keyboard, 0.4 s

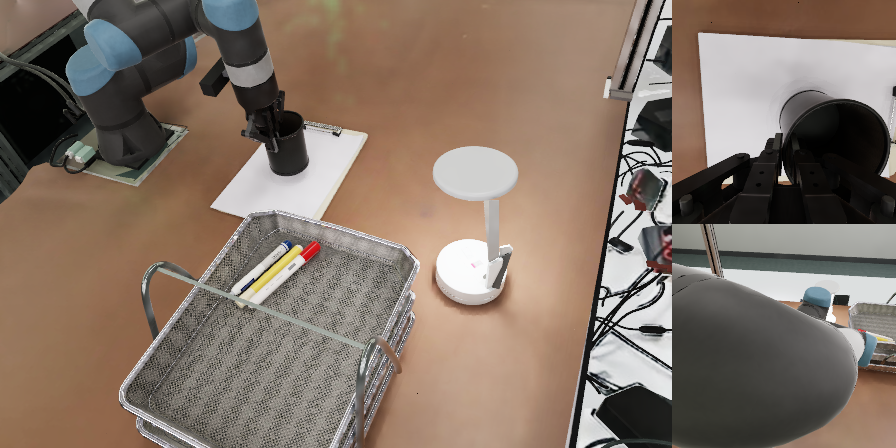R -184 609 767, 3 100 7, 40 -8 91, 6. Camera 729, -8 74 66, 99 10 0

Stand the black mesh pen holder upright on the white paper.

> a1 f18 w1 x6
